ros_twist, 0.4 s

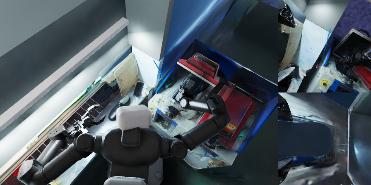R 542 -429 152, 59 -44 -68, -60 -80 0, 86. L 271 234 285, 70 -71 -9, -40 -30 -86, 92. Camera -130 -47 1351, 46 3 -89, 6 -100 0

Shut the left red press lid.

right_twist: {linear: {x: 0.004, y: 0.000, z: 0.006}, angular: {x: 0.00, y: -0.01, z: 0.01}}
right_gripper: {position: 0.092}
left_twist: {linear: {x: 0.000, y: 0.000, z: 0.000}, angular: {x: 0.00, y: 0.00, z: 0.00}}
left_gripper: {position: 0.092}
